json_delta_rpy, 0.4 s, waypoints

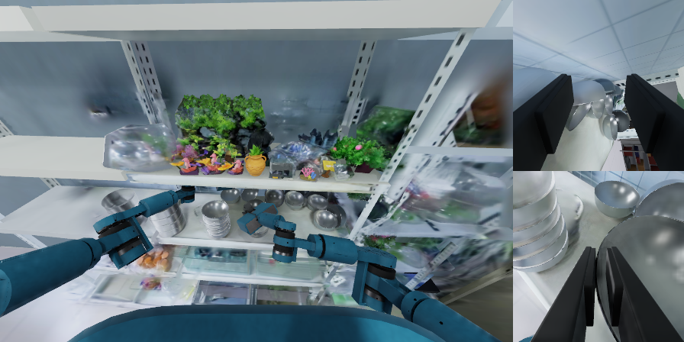R 534 51 134, 64 45 -62, 63 -77 10, 8. L 753 63 168, 44 -86 -25, -19 -36 91, 39. Base. Camera 58 1 712, 81 0 -58, 1 -100 0

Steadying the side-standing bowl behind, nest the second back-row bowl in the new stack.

{"right": {"position": {"x": -22.0, "y": -3.0, "z": -5.3}, "rotation": {"roll": -0.4, "pitch": 1.0, "yaw": 0.8}, "grip": 0.00}, "left": {"position": {"x": -3.4, "y": 1.7, "z": 4.0}, "rotation": {"roll": 2.1, "pitch": -6.4, "yaw": -1.1}, "grip": 0.56}, "base": {"forward": -0.2, "left": -0.3, "turn_left": -0.1}}
